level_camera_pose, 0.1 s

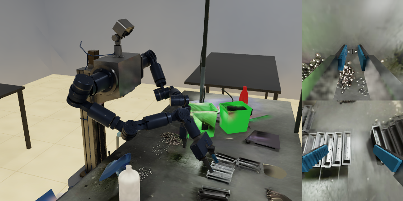R 319 815 1271, 51 82 -26, -44 0 -90, 92. L 213 897 1632, 1 100 0, -28 1 -96, 22. Base. Camera 911, 0 34 94, 100 0 0
R580704568551582474456500410092 L553724658501600500472501404022 B500500500

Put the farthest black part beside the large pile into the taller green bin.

R580704568551582475456500410092 L554722658501600501472501404017
